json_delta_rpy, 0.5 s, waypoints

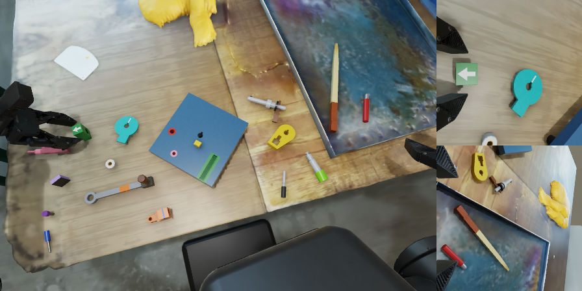R 265 -448 205, 75 29 -59, 36 -93 1, 103. L 530 388 45, 10 -48 -87, -98 -19 -1, 57. Camera 170 38 709, 31 -8 -95, -25 -97 0

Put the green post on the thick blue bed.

{"left": {"position": {"x": 1.4, "y": -8.0, "z": -13.4}, "rotation": {"roll": 0.1, "pitch": 0.1, "yaw": 0.0}, "grip": 0.54}}
